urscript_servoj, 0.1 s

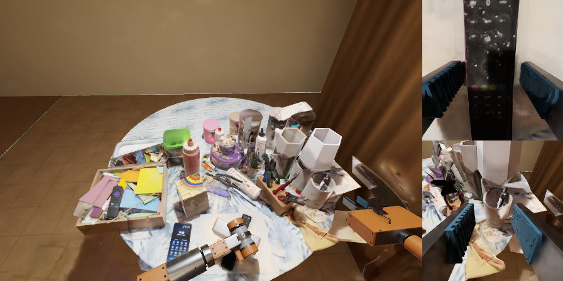R joints 80 -33 -94 -122 22 39 37, 405 -457 259, 88 9 -47, 10 -99 1, 37. L joints -98 -117 152 -63 13 81 -38, 368 -90 20, 20 -10 -98, -47 -89 0, 59. Torso joints 294. Base. Camera 59 0 852, 73 1 -68, 0 -100 -1
servoj([1.3914, -0.5819, -1.6408, -2.1250, 0.3820, 0.6866, 0.6381]) # right
rq_move(147) # right
servoj([-1.7144, -2.0493, 2.6497, -1.1058, 0.2290, 1.4218, -0.6582]) # left
rq_move(83) # left
set_torso([0.294])
set_base([0.000, 0.000, 0.0000])

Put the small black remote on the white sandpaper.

rq_move(146) # right
servoj([-1.7144, -2.0504, 2.6499, -1.1296, 0.2291, 1.4472, -0.6545]) # left
rq_move(81) # left
set_base([0.000, 0.000, 0.0003])
